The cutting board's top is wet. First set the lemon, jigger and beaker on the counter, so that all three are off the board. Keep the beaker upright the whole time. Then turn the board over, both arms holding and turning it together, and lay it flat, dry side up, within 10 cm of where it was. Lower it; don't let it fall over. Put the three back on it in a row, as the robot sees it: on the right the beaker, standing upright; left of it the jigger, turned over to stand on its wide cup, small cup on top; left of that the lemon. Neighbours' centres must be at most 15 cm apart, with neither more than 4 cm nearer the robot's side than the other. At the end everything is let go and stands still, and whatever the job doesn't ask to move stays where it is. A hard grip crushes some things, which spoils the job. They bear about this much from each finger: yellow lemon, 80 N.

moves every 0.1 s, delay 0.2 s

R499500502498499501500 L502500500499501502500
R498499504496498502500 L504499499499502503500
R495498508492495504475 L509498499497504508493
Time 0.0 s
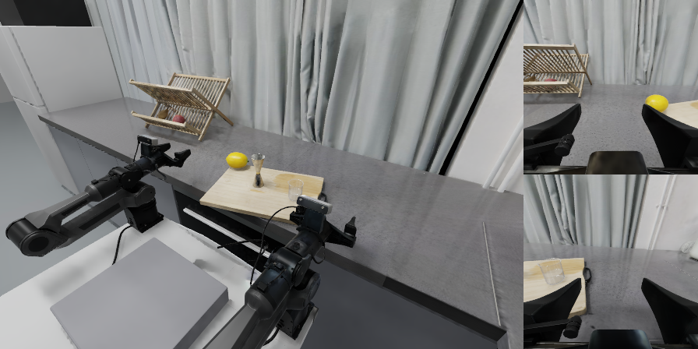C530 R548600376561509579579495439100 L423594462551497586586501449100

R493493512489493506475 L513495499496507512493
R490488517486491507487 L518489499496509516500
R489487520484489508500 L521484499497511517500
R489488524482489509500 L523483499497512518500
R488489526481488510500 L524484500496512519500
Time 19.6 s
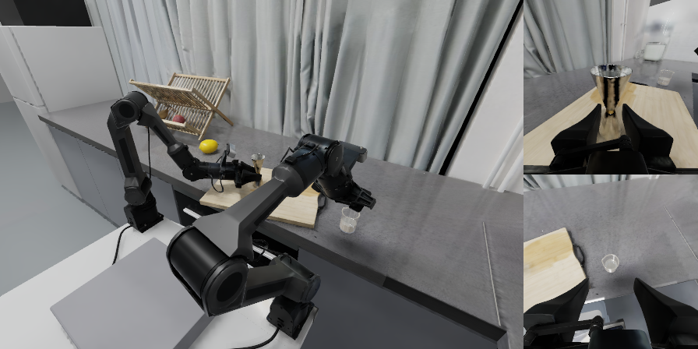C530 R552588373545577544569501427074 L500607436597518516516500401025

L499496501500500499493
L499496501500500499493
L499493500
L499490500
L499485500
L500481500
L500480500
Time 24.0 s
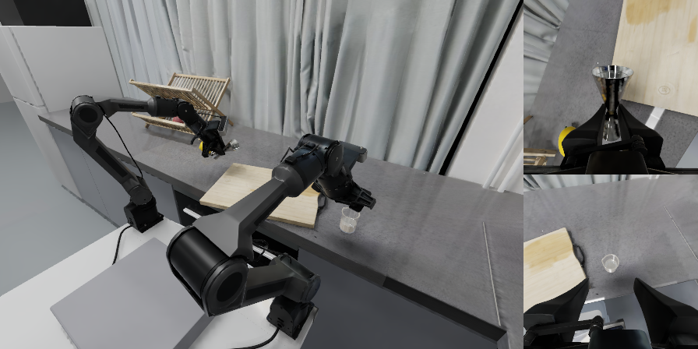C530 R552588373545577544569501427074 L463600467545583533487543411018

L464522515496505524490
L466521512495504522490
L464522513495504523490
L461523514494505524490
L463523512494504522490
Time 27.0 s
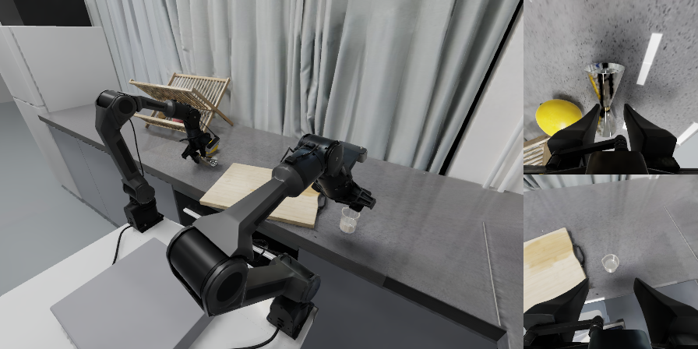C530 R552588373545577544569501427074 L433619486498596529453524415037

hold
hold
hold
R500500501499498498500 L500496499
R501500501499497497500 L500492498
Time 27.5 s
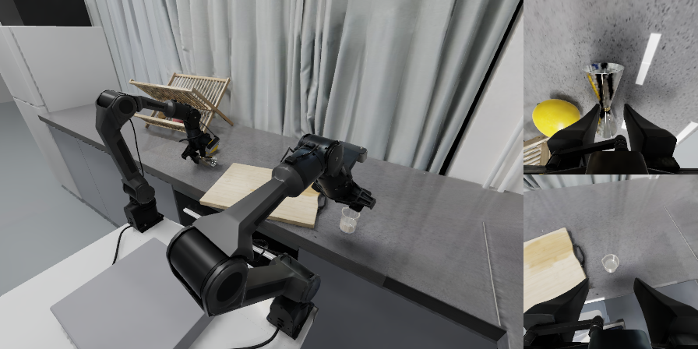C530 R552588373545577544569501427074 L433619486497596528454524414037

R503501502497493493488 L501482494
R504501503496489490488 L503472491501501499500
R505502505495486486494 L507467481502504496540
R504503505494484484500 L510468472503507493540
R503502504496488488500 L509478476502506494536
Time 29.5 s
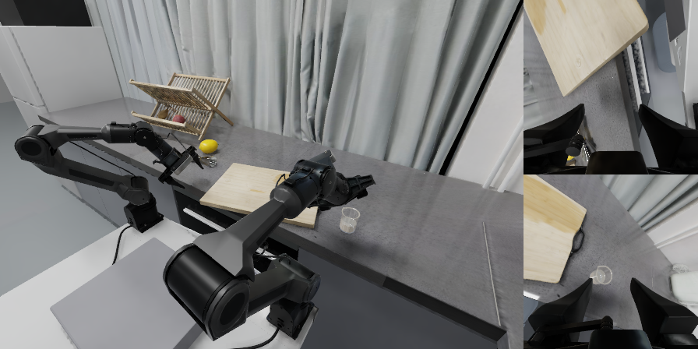C530 R556591379555561557580442485062 L438615441548583526435554447088

R497499512495483480500 L532507484508515478500
R497499512495483479500 L531503487508513478500
R495498512495483480500 L528499491507511479500
R495498512495483479500 L525495492507509481500
R495498512495484479500 L521492494505507485500
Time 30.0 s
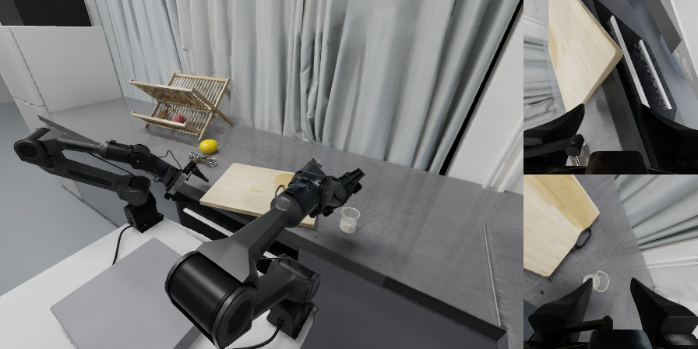C530 R555593383554554564565424510062 L446624433570569520439572467088

R495499512495484479500 L517491496504505488500
R494498512496485480500 L514490498503503490500
R494498511496486482500 L513489499501502492500
R495498509497488485500 L512489499501501494500
R495498509497489486500 L511489499500501494500
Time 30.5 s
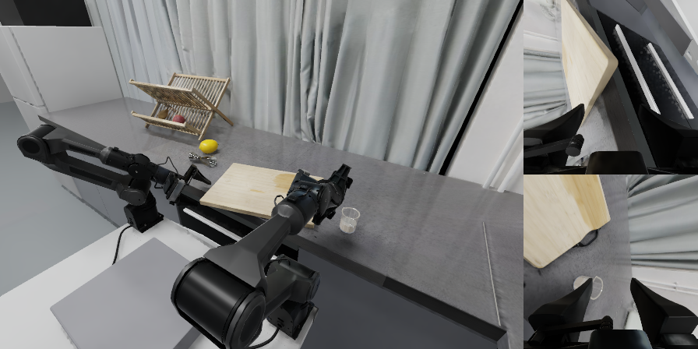C530 R553594387552548571540413530062 L449625431579559518445580475088

R494499509498489486500 L511489499500501494500
R495499508499492490500 L510489500500501494500
R496499506500494493500 L508490500500500495500
R497499506501495494500 L506492500500500496500
R497499505501496496500 L504494500
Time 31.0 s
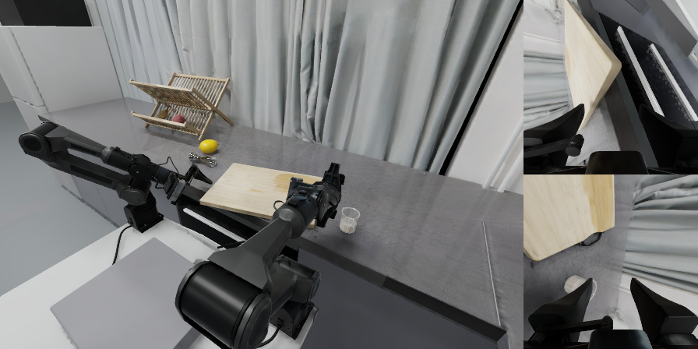C530 R552594390550544575519410539062 L451624431580557517447582476088

R498499504502497497500 L503496500
R498498503 L501497500
R498498503 L501499500
R499498502
R499498502
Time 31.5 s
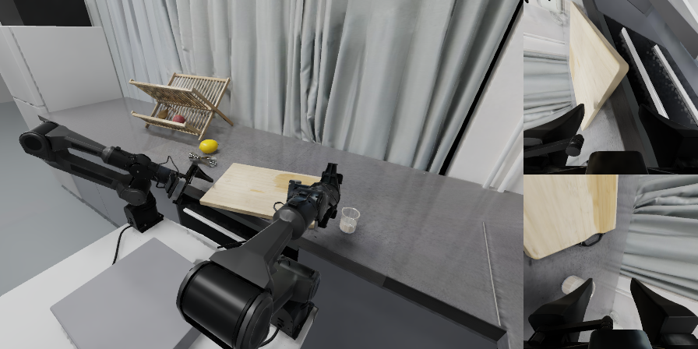C530 R552595390549543576514410541062 L452623431582555517449583476088

R499498502
R499498501
hold
hold
hold
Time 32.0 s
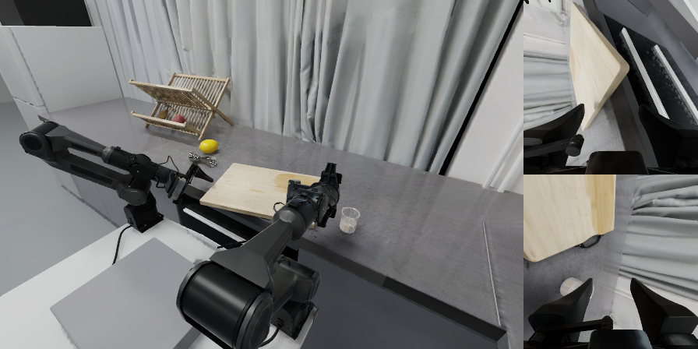C530 R551594391549541577513409540062 L452623431582555517450583476088

R499501501 L502500499
R498502503501499500500 L504499498500501500500
R497503505502499501500 L509498494500503498500
R496505506503498501500 L513496491500505497500
R496506506502498500500 L516495489500506496500
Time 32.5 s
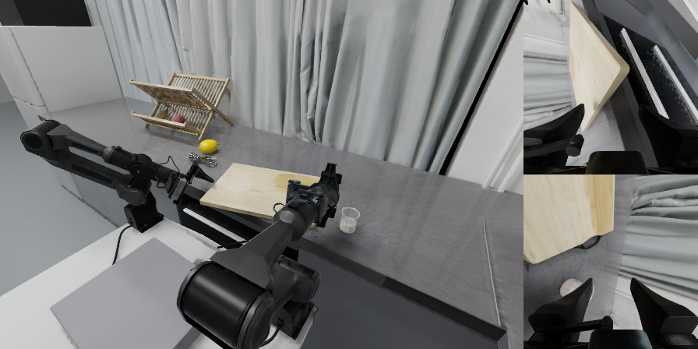C530 R551595391548540578514409538062 L453623431582555516449583476088

R496505505502498500500 L517494488500506495500
R498503504 L517494488500506494500
R499502502 L517494489500505494500
L515494490500505494500
L514493490500505494500
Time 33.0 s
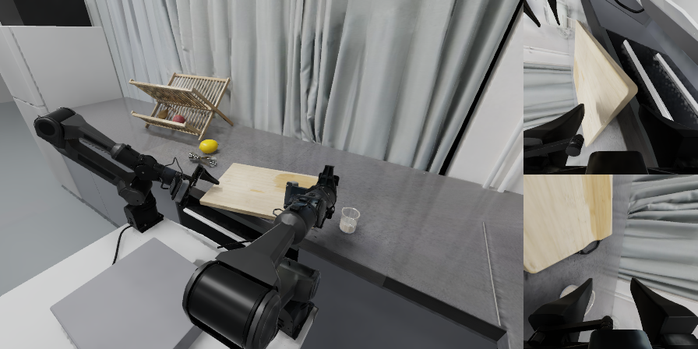C530 R550596393546537580514407535062 L459622426585551509451585480088

L513493490500504494500
L511493490500504494500
L509494494500503495500
L506494496500502496500
L503495497499501497500
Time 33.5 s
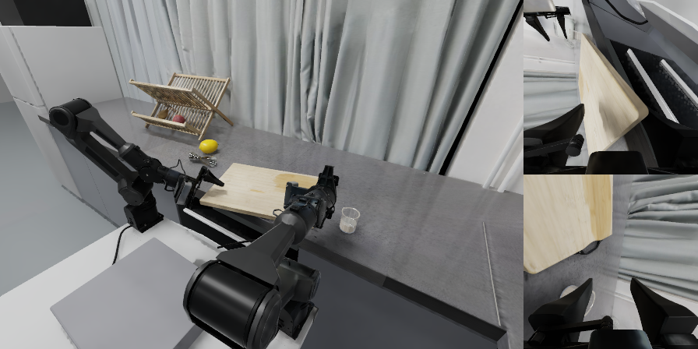C530 R549596393546538580514408536062 L464621422588547503454587483088

L502496499
L500495500
L499496501
L496495501500499499490
L494494501500499499490
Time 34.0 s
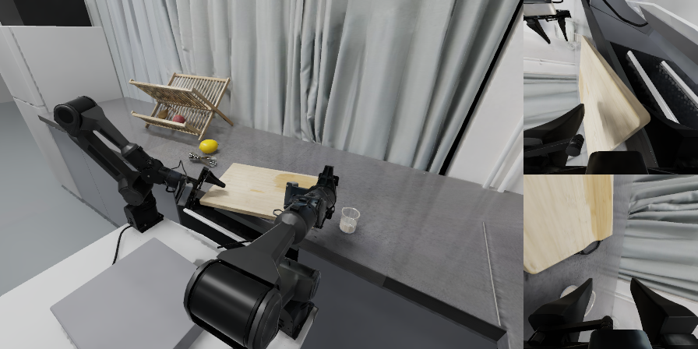C530 R549596393546538580513408536062 L465622421589546502454588484088

L494491502500499498478
L494489501499499497482
L496485500498499495485
L499478500497498491493
L501472502496498487489
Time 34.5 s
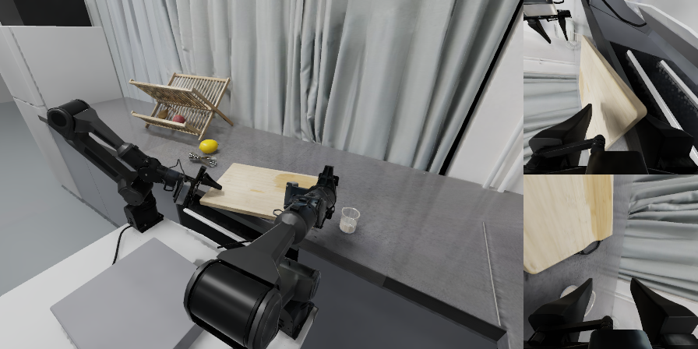C530 R549596393546538580513408536062 L463621422588547502454587484061

L503466502496497484491
L504462502494497483486
L504460503494496482489
L504458505492495482481
L503457506492494481486
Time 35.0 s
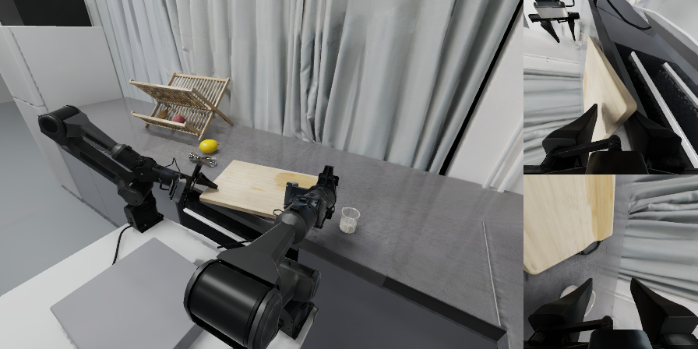C530 R549596393546538580513408536062 L461617422591542503459589480042

L503457508491494481478
L503460509490494483481
L503467507491495486485
L502475506491496490479
L501480506492496492481
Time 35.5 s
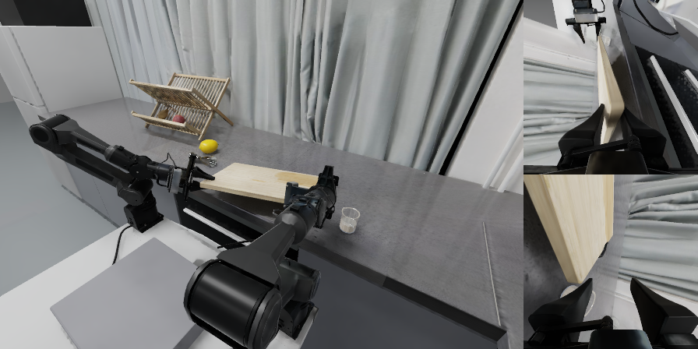C530 R549596393546538580513408536062 L461607423596526506476593473021

L501481506491495493482
L501483506492496494482
L501482507491495495490
L501481509491494495490
L501481509491494495490
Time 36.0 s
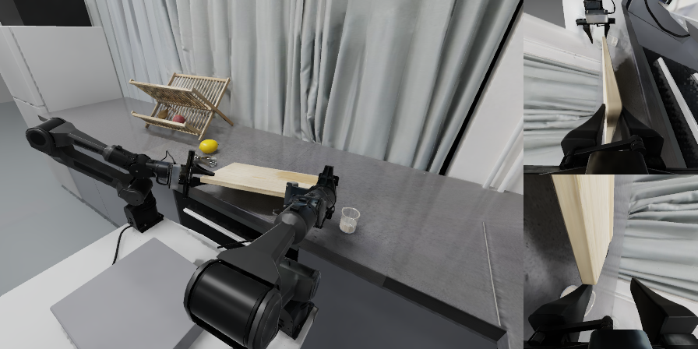C530 R549596393546538580513408536062 L461604424597523507480593471019

L501483508492495496490
L501485507493495496490
L501486506493496495490
L501487506494496495490
L501487506494496495490
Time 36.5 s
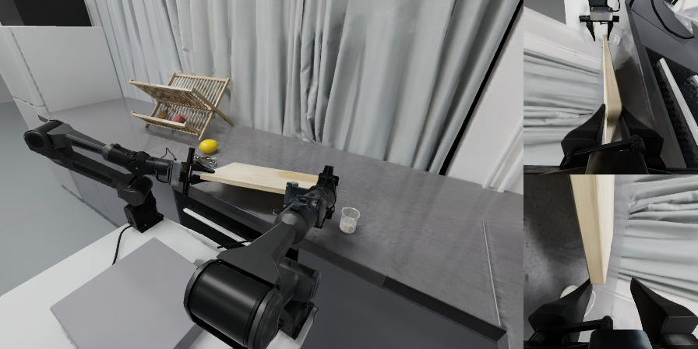C530 R549596393546538580513408536062 L462602425597524508480592468018

L501487506494496495490
L501489505494497496490
L501491503496498496490
L500494501497499497490
L500496500
